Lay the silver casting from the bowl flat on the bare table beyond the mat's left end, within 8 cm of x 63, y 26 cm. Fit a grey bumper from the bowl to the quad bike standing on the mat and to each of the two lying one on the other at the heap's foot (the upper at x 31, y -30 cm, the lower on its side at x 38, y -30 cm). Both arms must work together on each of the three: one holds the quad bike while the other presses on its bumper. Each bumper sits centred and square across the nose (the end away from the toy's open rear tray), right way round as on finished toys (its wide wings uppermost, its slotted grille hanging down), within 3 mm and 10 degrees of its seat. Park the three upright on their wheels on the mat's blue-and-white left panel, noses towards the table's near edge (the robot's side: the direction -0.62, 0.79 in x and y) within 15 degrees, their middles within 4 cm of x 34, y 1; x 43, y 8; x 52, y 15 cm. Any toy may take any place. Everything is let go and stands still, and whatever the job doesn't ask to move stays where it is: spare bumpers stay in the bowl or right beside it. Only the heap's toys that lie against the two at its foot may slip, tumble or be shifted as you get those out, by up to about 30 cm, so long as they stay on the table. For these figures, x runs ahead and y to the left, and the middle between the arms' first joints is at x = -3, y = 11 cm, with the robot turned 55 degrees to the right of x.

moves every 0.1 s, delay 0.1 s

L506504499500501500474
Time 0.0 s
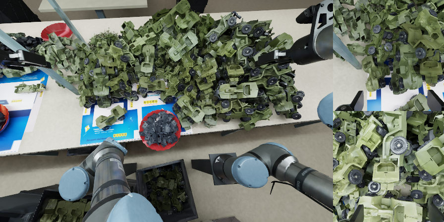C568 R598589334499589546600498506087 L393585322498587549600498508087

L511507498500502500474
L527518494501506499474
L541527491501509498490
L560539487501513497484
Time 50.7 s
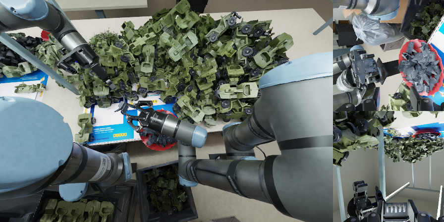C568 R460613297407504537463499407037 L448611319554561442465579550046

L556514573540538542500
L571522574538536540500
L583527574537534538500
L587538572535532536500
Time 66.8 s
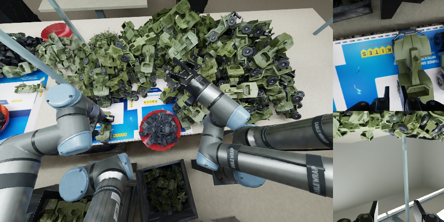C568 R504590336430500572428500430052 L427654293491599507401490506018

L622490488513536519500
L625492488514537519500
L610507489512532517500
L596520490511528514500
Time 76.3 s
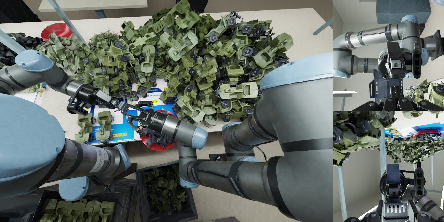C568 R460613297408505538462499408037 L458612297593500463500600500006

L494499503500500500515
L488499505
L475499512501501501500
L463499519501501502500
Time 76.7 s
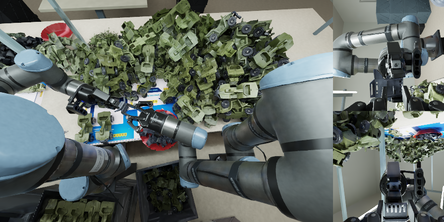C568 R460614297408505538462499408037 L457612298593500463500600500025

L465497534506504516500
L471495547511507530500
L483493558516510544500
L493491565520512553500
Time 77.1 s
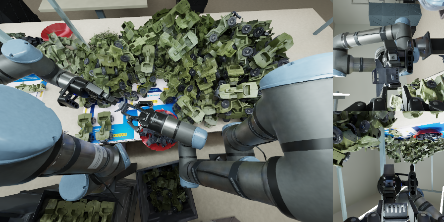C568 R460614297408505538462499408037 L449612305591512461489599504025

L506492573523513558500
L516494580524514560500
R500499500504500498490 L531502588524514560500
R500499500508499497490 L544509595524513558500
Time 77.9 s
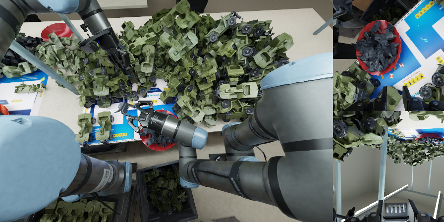C568 R460613297408505538463513408037 L460616343529588463421544543025

R501498503563497473490 L560563580516508536500
R501498503568496471490 L549578570514507532500
R501498503570496470490 L532585550511505524500
R501498503571496470490 L517588535508504518500
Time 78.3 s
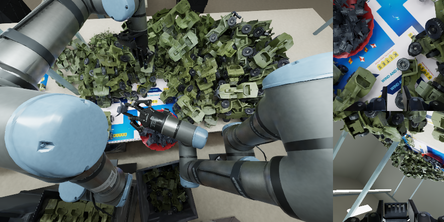C568 R460613297408505538473562427037 L474630363497597474415511552025

R500497502566497472490 L507574521505503511500
R500497502560497475490 L501561511503502507500
R500498502547498480490 L499540506502501504500
R500498502536498485490 L499525503
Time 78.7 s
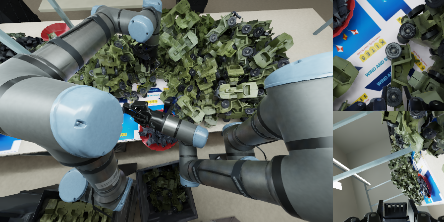C568 R461612298408505538493596472037 L477648370485597480416499555024

R500499502523499490490 L500514501
R500499501513499494490 L501508501
R500499501507500497490 L501504500
R500499500503500499490 L501503500
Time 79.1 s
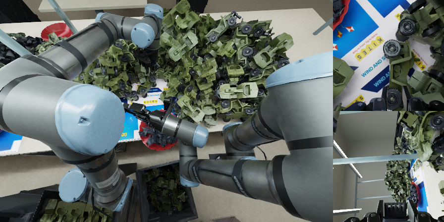C568 R461612298408505538503600495037 L476652370484597481417497555024

hold
hold
hold
hold
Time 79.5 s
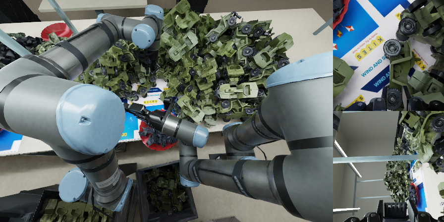C568 R461612298408505539504600497037 L477653370484597481417497555024

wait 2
L499505499
L498512497
L495527493501501501500
L493541490502501501500
L492546489503501501500
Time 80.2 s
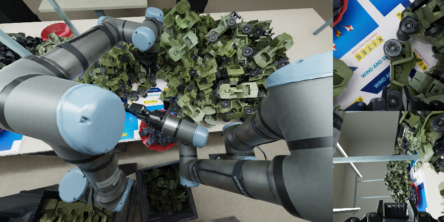C568 R461612298408505539504600497037 L476656369483597481417496555024

L493545489503501501500
L493539491
L494533493
L495528494
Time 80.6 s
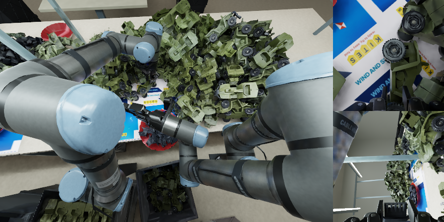C568 R461612298408505539504600497037 L475667367482597483417495556024

L495527495
L495525496
L495523496
L496516497
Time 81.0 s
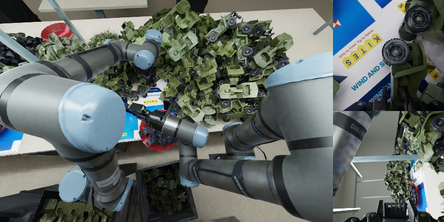C568 R461612298408505539504600497037 L474673365482597484417494556024

L497511498
L498506499
L499503500
L499502500500500500475
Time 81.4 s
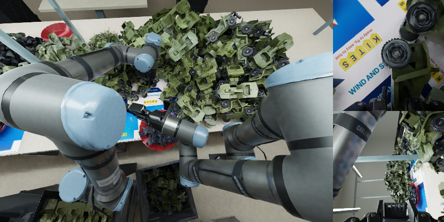C568 R461612298408505539504600497037 L473676365482597484417494556024

L499501500500500500475
L499501500500500500475
hold
L499500500500500500484
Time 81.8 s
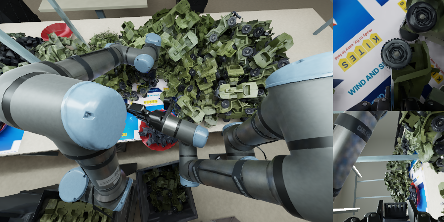C568 R461612298408505539504600497037 L473677365482597484417494556012

L500500500500500500491
L500500500500500500491
L502495499500500500491
L504490497
L511480493
L517470489
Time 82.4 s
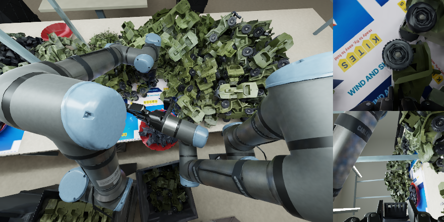C568 R461612298408505539504600497037 L473677364482597483417494556009

L519453489
L518440489
L515420489500498500491
L514404488500496500491
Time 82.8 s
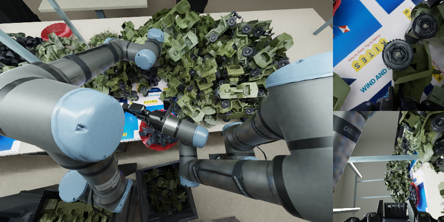C568 R461612298408505539504600497037 L477667362482597483417494556009

L513392485500491500491
L512384481500487500491
L507381476501482499491
L502380471501479499491
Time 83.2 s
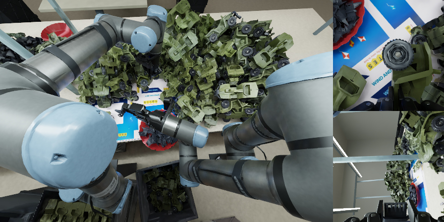C568 R461612298408505539504600497037 L480644359483597482414494551009

L490382466501474499491
L479384461500470499491
L460396457500463499491
L444407453500458500491
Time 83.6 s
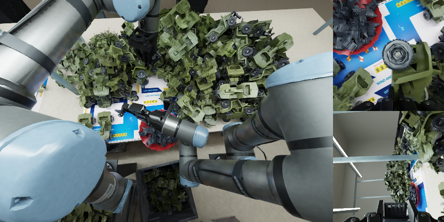C568 R461612298408505539504600497037 L478616351487597479405495532008

L425429451500452500491
L412448451500449500491
L402470451500446499491
L396487452500445499491
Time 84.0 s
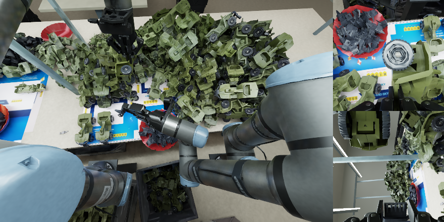C568 R461612298408505539504600497037 L461597341496597476400495494008

L397503449500440499491
L400515446500435499491
L425531441500431499491
L449543437500429499491
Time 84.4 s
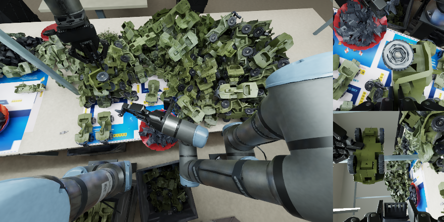C568 R461612298408505539504600497037 L436597328509597477415495448008

L482542441500440499491
L507538447500451499491
L520526460500468499491
L526515471500480500491
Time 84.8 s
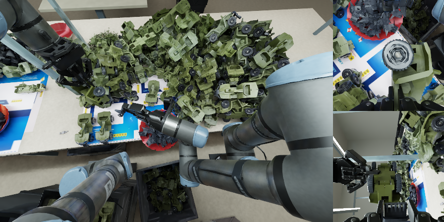C568 R461612298408505539504600497037 L428606314520597484452496412008

L521508482500489500491
L515503489500495500491
L509501494
L505499497
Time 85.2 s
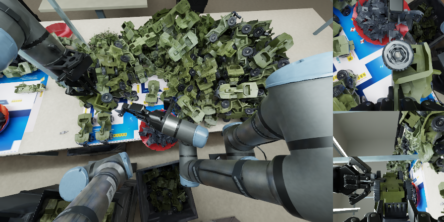C568 R461612298408505539504600497037 L433609309522597487464495407008

L503499498
L502499499
hold
hold
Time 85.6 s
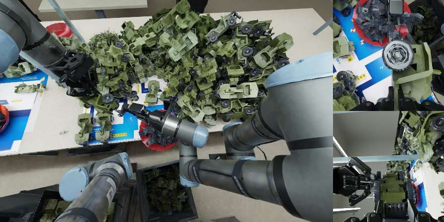C568 R461612298408505539504600497037 L434609308522597487464496407008

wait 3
R496501503500501501490
R492501505501501503490
R488502506501502504490
R486502508501502504490
R487501507501502503490
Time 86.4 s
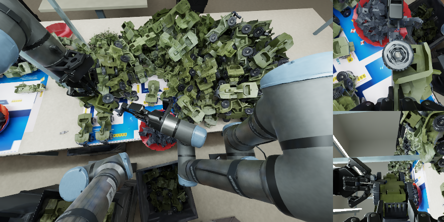C568 R459612299408503539502600497037 L434609308522597487464496407008

R488501506
R490501506
R491501505
R491500505
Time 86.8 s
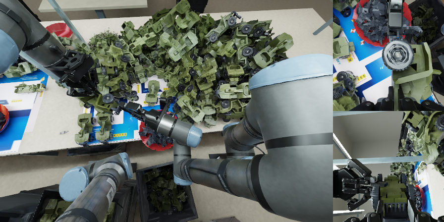C568 R456612300409501540500600498037 L434609308522597487464496407008

R491500504
R491501504
R491501504
R493501503
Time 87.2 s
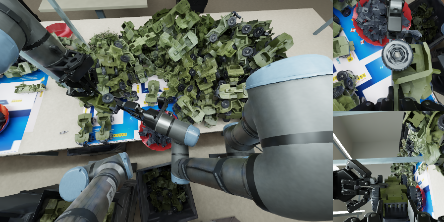C568 R454612301409501540500600498037 L434609308522597487464496407008

R495500503
R497501502
R498500501
hold
